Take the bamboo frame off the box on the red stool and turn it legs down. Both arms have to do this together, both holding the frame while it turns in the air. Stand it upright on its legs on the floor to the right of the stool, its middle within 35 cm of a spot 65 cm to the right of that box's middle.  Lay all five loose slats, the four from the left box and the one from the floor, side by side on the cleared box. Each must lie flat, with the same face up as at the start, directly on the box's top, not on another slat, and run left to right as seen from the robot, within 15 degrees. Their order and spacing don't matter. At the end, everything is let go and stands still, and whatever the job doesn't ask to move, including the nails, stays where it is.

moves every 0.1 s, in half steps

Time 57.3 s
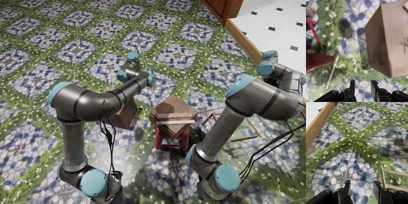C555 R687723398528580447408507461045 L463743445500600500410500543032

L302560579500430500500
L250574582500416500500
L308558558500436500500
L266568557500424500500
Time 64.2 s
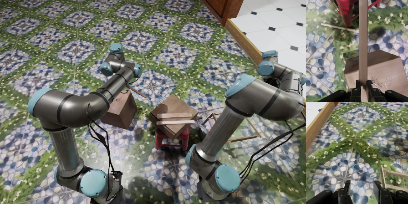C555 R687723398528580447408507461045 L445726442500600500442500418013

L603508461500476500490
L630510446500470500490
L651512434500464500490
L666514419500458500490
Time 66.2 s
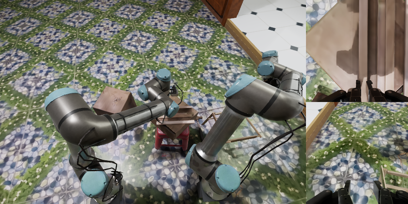C555 R687723398528580447408507461045 L510733396500600500503500400013

hold
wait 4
L500508500
L500518500
L500526500
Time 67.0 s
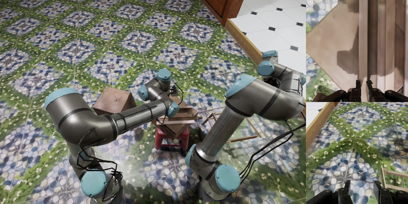C555 R687723398528580447408507461045 L511733396500600500504500400013

L498532500
L498528498
L498524498
L498516498500500500514
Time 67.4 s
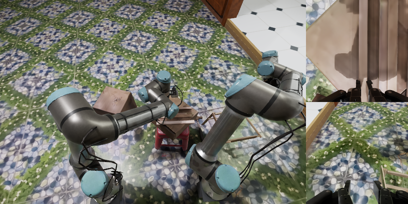C555 R687723398528580447408507461045 L511736396500600500504500400013

L498512500500500500511
L498508500500500500511
L498506500500500500511
L498504500500500500509
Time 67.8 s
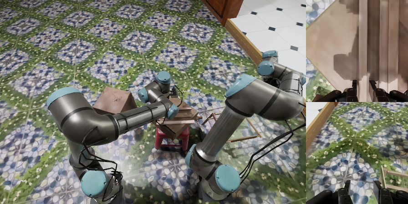C555 R687723398528580447408507461045 L511737396500600500504500400025

L498504500
L498504500
hold
hold
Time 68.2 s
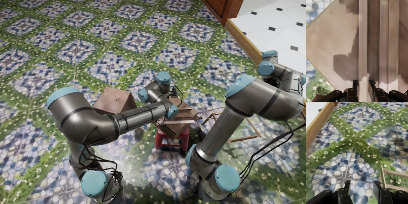C555 R687723398528580447408507461045 L510737396500600500504500400024

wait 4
L494476500
L488452499
L456418501
L426388503
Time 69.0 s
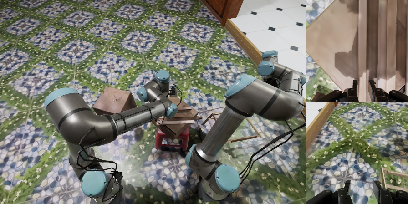C555 R687723398528580447408507461045 L508733396500600500504500400024

L391376505
L367372505
L392400503
L383402504
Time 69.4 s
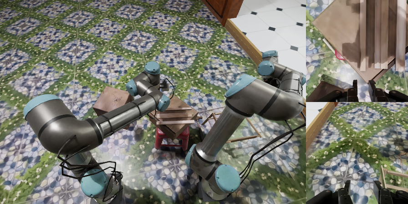C555 R687723398528580447408507461045 L496721397500600500504500400024

L377402504
L361394505
L390414503
L382410502
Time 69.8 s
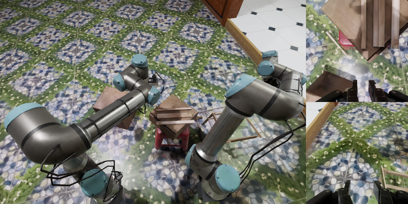C555 R687723398528580447408507461045 L480709398500600500504500400024

L376406502
L362396503
L349386504
L382410502
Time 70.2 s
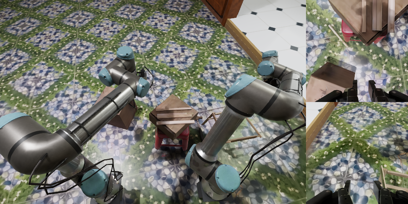C555 R687723398528580447408507461045 L466699398500600500504500400024

L378408502
L414432500
L440452500
L466470500
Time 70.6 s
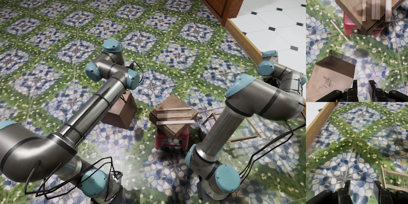C555 R687723398528580447408507461045 L452689399500600500504500400024

L484482499
L494488500
L498492500
L500494500
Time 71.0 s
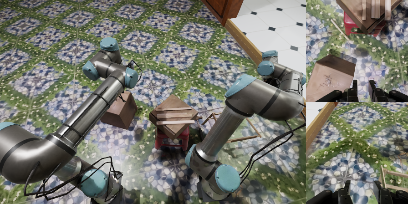C555 R687723398528580447408507461045 L451688398500600500504500400024

hold
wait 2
R496504504
R487516515502504500500
R470532536508508499500
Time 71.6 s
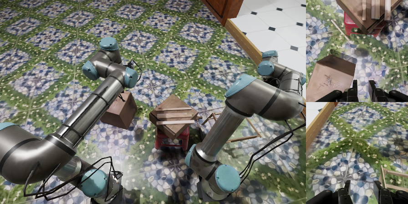C555 R686724398528580447408507462045 L451687398500600500504500400024

R448556561512512499500
R424578585518518499500
R399600610522524499500
R371620628526530500500
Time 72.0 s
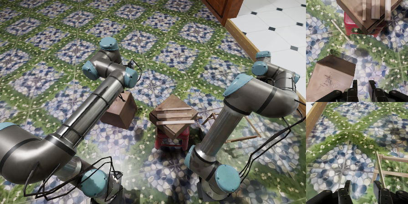C555 R678732408525583450406510468045 L451687399500600500504500400024

R344638644528538502500
R372610614522530501500
R350620620524534504500
R326632625524538506500
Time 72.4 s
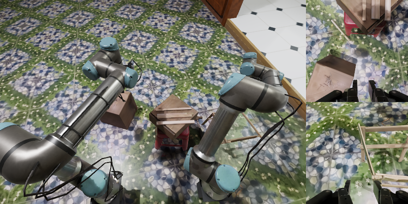C555 R661747423518588456402512483045 L451687398500600500504500400024

R355606601518532505500
R325624609520538507500
R294636613517544509500
R330612589514536507500
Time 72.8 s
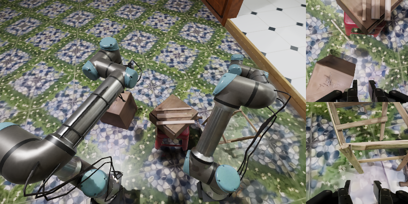C555 R641761436509592462400510499045 L451687398500600500504500400024

R297626595513542509500
R269638593511548511500
R311612572507538510500
R279624570505544512500
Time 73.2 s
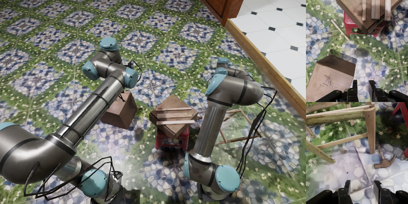C555 R616776447499594466402506517045 L451687398500600500504500400024

R255632562503548514500
R301606547501540512500
R273614541497544514500
R257620532495548514500
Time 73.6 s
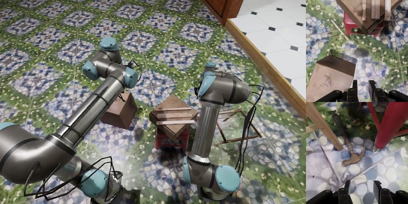C555 R590790453488594467406500535045 L451687398500600500504500400024

R304594523495538512500
R285602514491542511500
R275604503487542513500
R260608494485544513500
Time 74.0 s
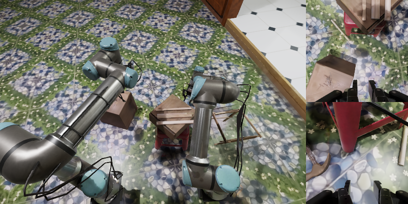C555 R564803456478592467414497551045 L451687398500600500504500400024

R310584492487536511500
R313582484485534509500
R323576478483532509500
R327574475483532509500
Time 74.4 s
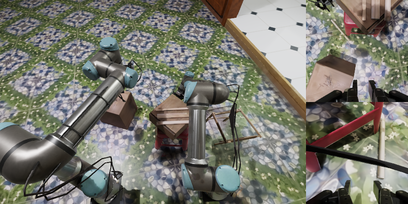C555 R540813454469589466423497564045 L451687398500600500504500400024

R340568472483530509500
R365556473486524507500
R401542478490518505500
R437526486492512503500
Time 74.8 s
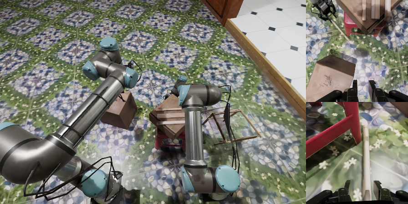C555 R524820451463586464430499571045 L451687398500600500504500400024

R462516492496506502500
R480508495
R490504497
R494502500
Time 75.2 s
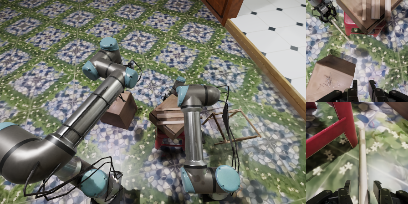C555 R521821450462585464431500573045 L451687398500600500504500400024

R496502500
hold
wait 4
R498510502
R496522506500502500500
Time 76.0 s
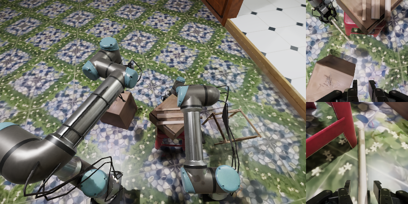C555 R520822450461585464432500573045 L451687398500600500504500400024

R496530506
R498536504
R498532502
R500528500
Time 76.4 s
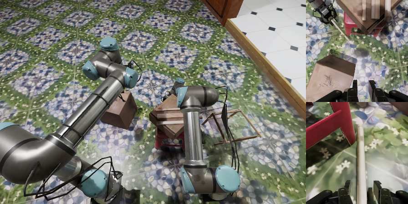C555 R520825451461585464432500573045 L451687398500600500504500400024

R500518500500500500460
R500512500500500500460
R500506500500500500460
hold
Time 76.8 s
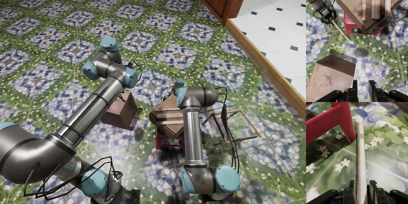C555 R520827451461585464432500573024 L451687398500600500504500400024

R500502500500500500469
R500500500500500500483
R500500500500500500485
R500500500500500500485
R500500500500500500485
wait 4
R493482510
R489464521
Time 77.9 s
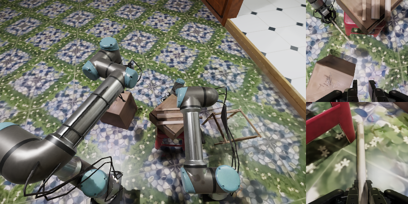C555 R520827451461585464432500573016 L451687398500600500504500400024

R480420537
R473378550
R475340546500504500490
R480318537
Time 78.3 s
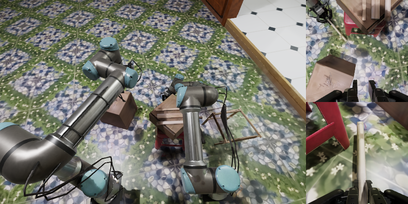C555 R517815456461585464432500574016 L451687398500600500504500400024

R486352523
R493346512
R498338506500504500490
R502322498500508500490
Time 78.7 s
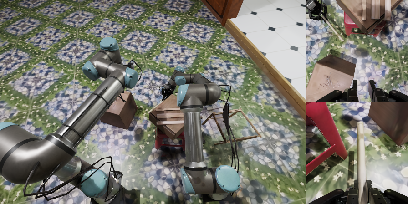C555 R516797458460585464433500575016 L451687398500600500504500400024

R502358496500508500490
R505348492500512500490
R511344485500522500490
R516328477500534500490
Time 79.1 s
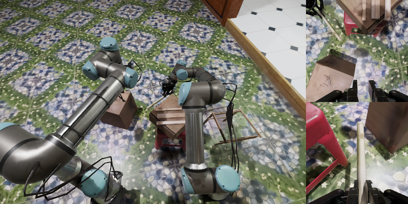C555 R516781457459585466436500577016 L451687398500600500504500400024

R513360479500530500490
R518354473502538500490
R520346469502544500490
R524330464502552500490
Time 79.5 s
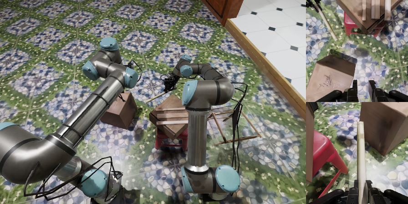C555 R518760454454585474450500587016 L451687398500600500504500400024

R520364469500542500490
R522356467500544500490
R522350465500548500490
R527332462500552500490
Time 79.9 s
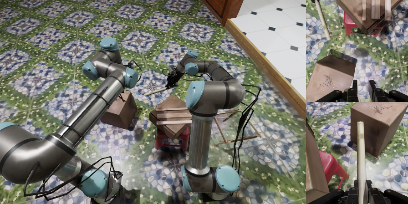C555 R521743450450585483468500595016 L451687398500600500504500400024

R520364469500542500490
R516402477500530500490
R509444485500518500490
R505470492500510500490
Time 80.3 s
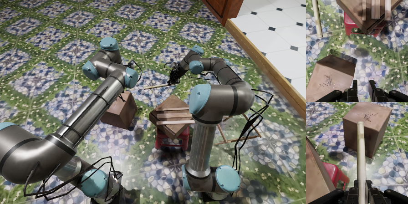C555 R523730447448585490482500598016 L451687398500600500504500400024

R502484496
R502492498
R502494498
hold
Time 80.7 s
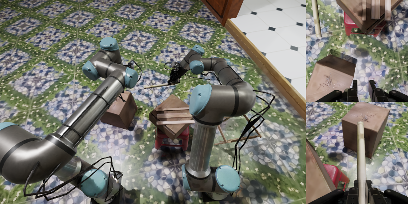C555 R523728447448585491484500599016 L451687398500600500504500400024

hold
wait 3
R509502493
R532500466500502500490
R567498428500506500490
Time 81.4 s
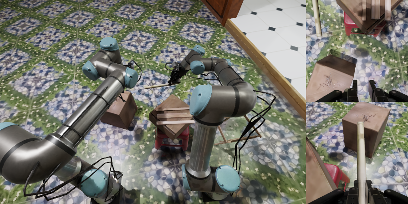C555 R524728445448585491484500599016 L451687398500600500504500400024

R598498386500512500490
R618502345500516500490
R622510318500518500490
R613520307500518500490
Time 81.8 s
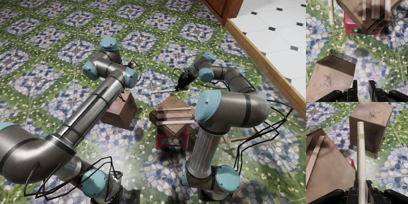C555 R535728432447585494489500599016 L451687398500600500504500400024

R592524318500516500490
R568524352500512500490
R543520399500508498490
R524514439
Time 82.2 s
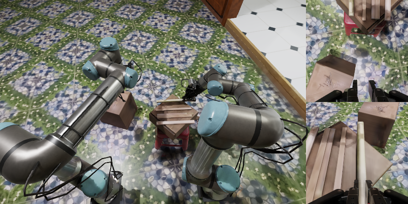C555 R546730412447584497495500600016 L451687398500600500504500400024

R512508469
R507504484
R505502492
R502502496
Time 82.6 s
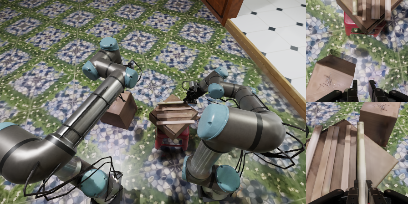C555 R548731408447585498496500600016 L451687398500600500504500400024

hold
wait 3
R498508502
R498518502
R500524502
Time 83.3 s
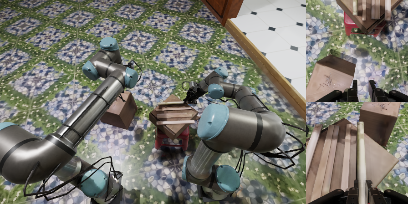C555 R548732408448585498496500600016 L451687398500600500504500400024

R500530500
R500526500
R498520500
R498514500500500502514
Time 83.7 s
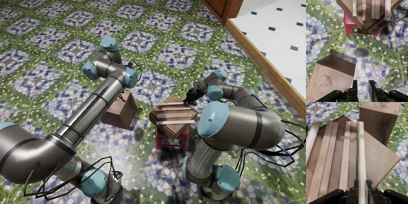C555 R548735408448585498496500600016 L451687398500600500504500400024

R498508500500500502514
R498506498500500502514
R498504498500500502514
R500502500500500500506
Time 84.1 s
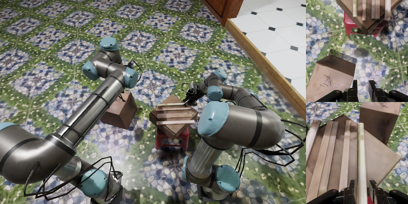C555 R548735408447585498496500600030 L451687398500600500504500400024

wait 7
R502478500
R506458500
R520420499
R534390500
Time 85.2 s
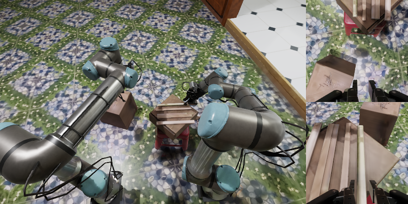C555 R548731408447585498496500600030 L451687398500600500504500400024

R554370502
R568358500
R578354501
R582352501
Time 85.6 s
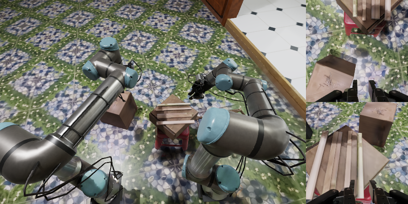C555 R556715408447585498496500600030 L451687398500600500504500400024

R564386500
R544420499
R526454498
R514476499
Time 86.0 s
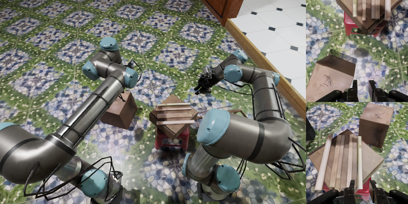C555 R562704408447585498496500600030 L451687398500600500504500400024

R506488498
R504494498
hold
hold
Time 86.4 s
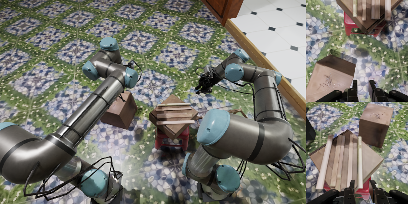C555 R563703408447585498496500600030 L451687398500600500504500400024

hold
hold
hold
hold
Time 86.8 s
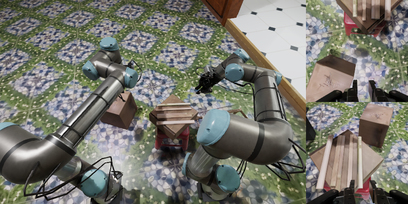C555 R563703408447585498496500600030 L451687398500600500504500400024

hold
hold
hold
hold
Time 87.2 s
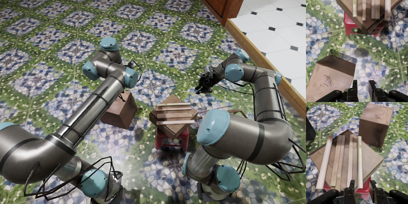C555 R563703408448585498496500600030 L451687398500600500504500400024

hold
hold
hold
hold
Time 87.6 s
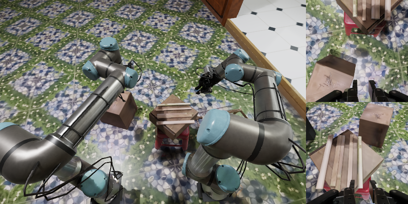C555 R563703408448585498496500600030 L451687398500600500504500400024

done
